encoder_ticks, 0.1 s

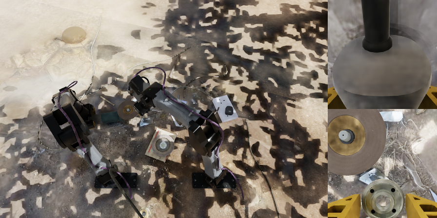R joints 45 113 100 -55 0 0, 325 100 137, 26 27 -93, 72 -70 0, 41. L joints 33 114 80 -60 11 -67, 306 389 31, 3 -20 -98, 98 18 -1, 62. Camera -104 -17 926, 47 2 -88, 0 -100 -2
2564,3335,3182,1424,2047,2045,41,2422,3344,2954,1360,2172,1287,62

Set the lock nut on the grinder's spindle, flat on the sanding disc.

2632,3286,3111,1571,2055,2059,26,2420,3349,2955,1356,2171,1285,53
